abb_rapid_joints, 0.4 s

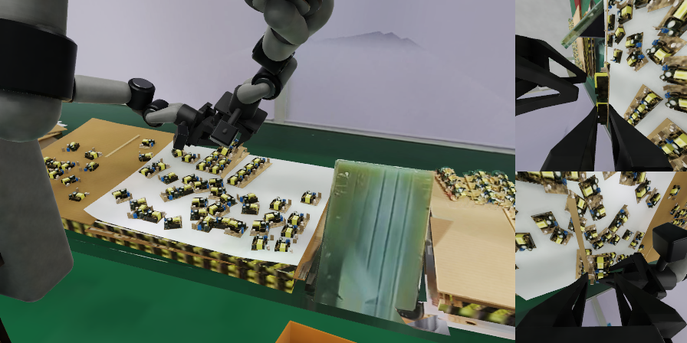R joints -65 62 -76 -97 -63 -40 -10, 419 -188 156, 24 41 -88, -4 91 42, 41. L joints -38 7 -51 -62 -67 -47 -3, 464 -166 126, 4 -90 -43, -2 43 -90, 16. Camera -343 -499 522, 83 27 -48, 31 -95 0
T_ROB_R: MoveAbsJ [-64.8,62.4,-76.3,-96.9,-62.7,-39.8,-10.2], vmax, fine, tool0;
T_ROB_R: g_MoveTo 40.8;
T_ROB_L: MoveAbsJ [-38.3,7.4,-50.6,-62.0,-67.1,-46.5,-2.7], vmax, fine, tool0;
T_ROB_L: g_MoveTo 15.9;

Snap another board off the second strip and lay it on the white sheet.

T_ROB_R: MoveAbsJ [-64.3,61.9,-76.1,-96.4,-62.8,-39.6,-10.0], vmax, fine, tool0;
T_ROB_R: g_MoveTo 42.5;
T_ROB_L: g_MoveTo 0.0;
